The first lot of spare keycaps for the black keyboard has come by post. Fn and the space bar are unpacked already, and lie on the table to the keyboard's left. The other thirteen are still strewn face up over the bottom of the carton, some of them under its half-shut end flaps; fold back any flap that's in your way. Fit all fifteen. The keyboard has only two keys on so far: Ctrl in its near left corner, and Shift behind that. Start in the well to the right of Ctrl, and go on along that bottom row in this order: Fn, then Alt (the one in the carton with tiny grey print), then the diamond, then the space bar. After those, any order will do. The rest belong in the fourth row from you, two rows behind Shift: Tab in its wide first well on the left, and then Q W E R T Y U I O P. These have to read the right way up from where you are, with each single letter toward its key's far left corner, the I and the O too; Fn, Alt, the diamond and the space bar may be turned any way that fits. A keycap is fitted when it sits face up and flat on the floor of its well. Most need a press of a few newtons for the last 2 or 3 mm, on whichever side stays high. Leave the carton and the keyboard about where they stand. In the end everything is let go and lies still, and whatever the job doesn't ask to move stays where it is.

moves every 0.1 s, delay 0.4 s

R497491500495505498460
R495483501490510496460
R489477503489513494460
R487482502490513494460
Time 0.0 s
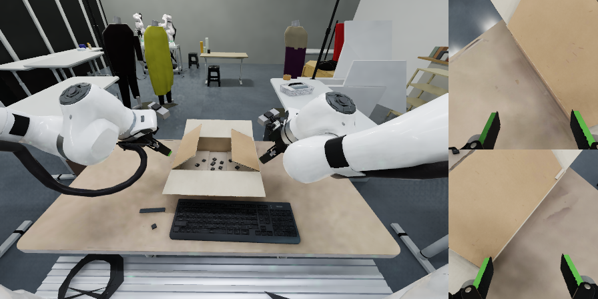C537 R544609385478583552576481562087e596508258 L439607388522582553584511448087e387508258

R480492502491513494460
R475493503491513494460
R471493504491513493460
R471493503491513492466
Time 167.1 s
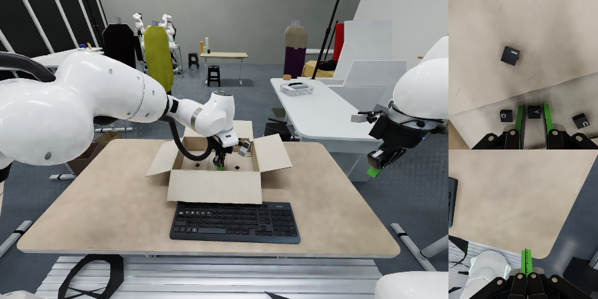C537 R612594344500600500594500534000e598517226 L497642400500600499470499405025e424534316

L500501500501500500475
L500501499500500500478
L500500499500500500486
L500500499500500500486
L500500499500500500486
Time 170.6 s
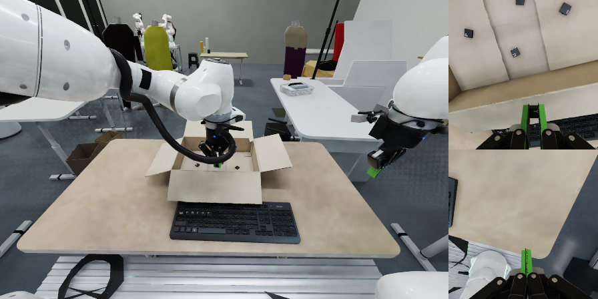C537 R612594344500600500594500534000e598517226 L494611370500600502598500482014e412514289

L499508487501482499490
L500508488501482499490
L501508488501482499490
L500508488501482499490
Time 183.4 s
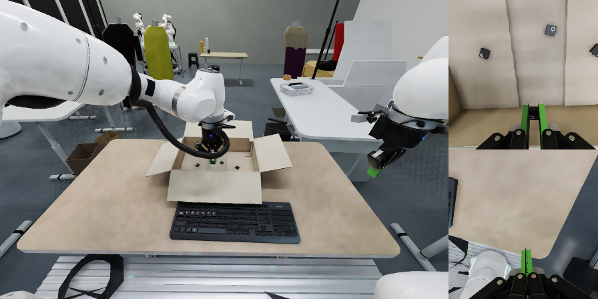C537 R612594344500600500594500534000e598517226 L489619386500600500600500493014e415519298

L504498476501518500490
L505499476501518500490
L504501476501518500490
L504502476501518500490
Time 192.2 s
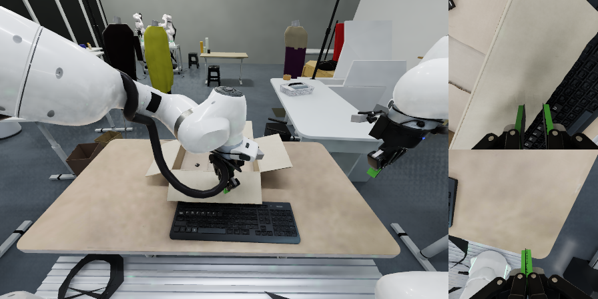C537 R612594344500600500594500534000e598517226 L501622353500600504554503416025e412513285

L505488517499482500500
L506488517500481500500
L506491517499481500500
L506494518499482500500
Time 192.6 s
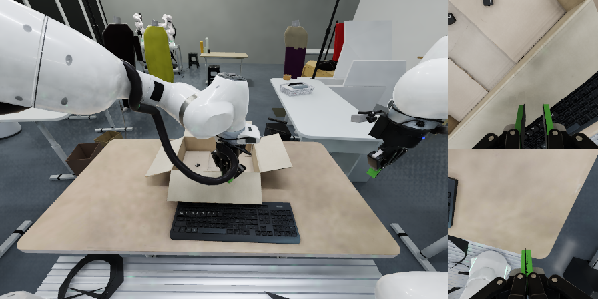C537 R612594344500600500594500534000e598517226 L503616360501600504575502434025e413514288

L507498520499482500500
L508500520499482500500
L508500520499482500500
L508499520500482500500
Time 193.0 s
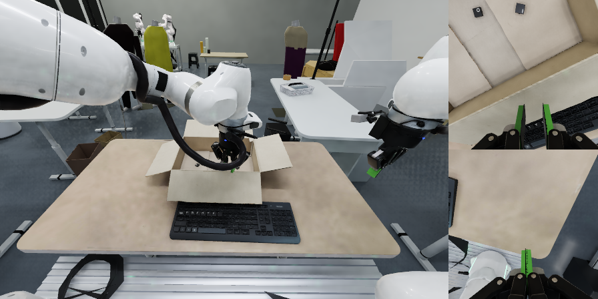C537 R612594344500600500594500534000e598517226 L505612368500600503591501458025e416517292

L507499520500482500500
L507500520499482500500
L506505519499481500500
L506508517499481500500
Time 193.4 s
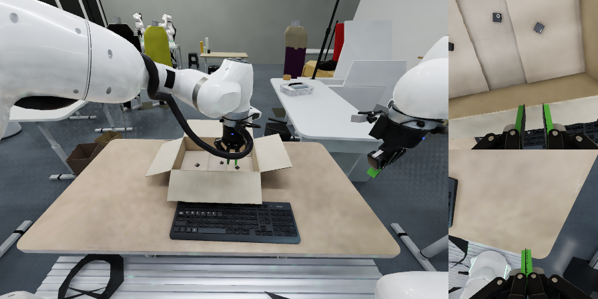C537 R612594344500600500594500534000e598517226 L508611376500600502599500485025e420521298

L506512514499482500500
L506513514499482500500
L506515515500482500500
L506515515500482500500
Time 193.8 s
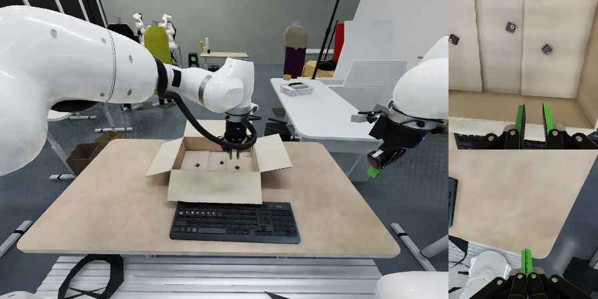C537 R612594344500600500594500534000e598517226 L511613385500600502599500513025e425525303

L506515515500482500500
L506515515500482500500
L506514515500482500500
L506515514499482499500
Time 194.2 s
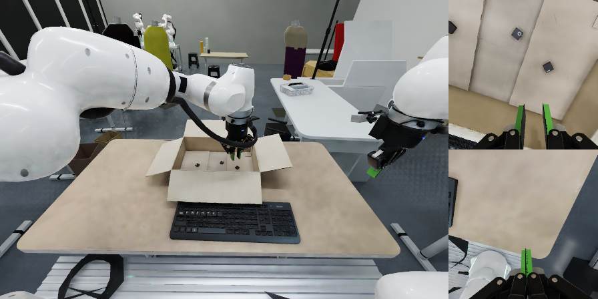C537 R612594344500600500594500534000e598517226 L513619391500600501592500540025e429530307

L504516510499488500500
L503517506500494500500
L503514502501496500500
L502511502
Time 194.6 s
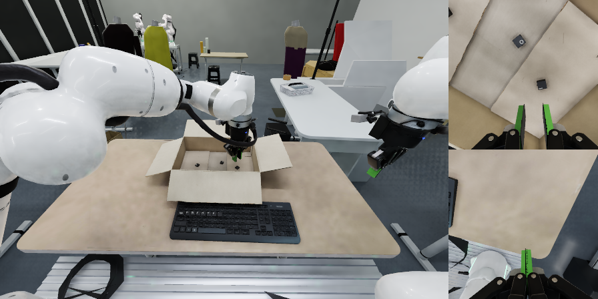C537 R612594344500600500594500534000e598517226 L515625397500600500577500564025e433536311

L500509502500498500500
L501508502
L501507502500498500500
L502507502
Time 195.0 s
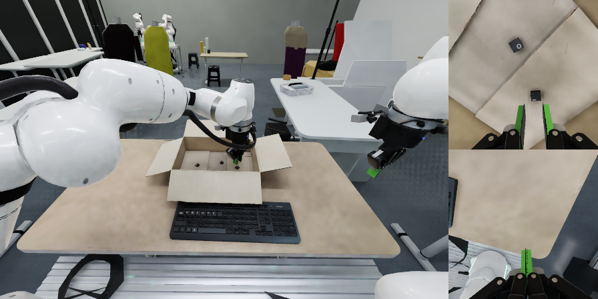C537 R612594344500600500594500534000e598517226 L516632399500600500570500571025e435540313

L502507502500498500500
L502506502
L501502501
hold
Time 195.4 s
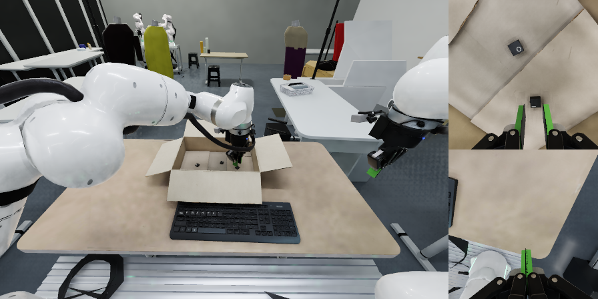C537 R612594344500600500594500534000e598517226 L516635399500600500569500573025e435541314

hold
hold
hold
L500503500
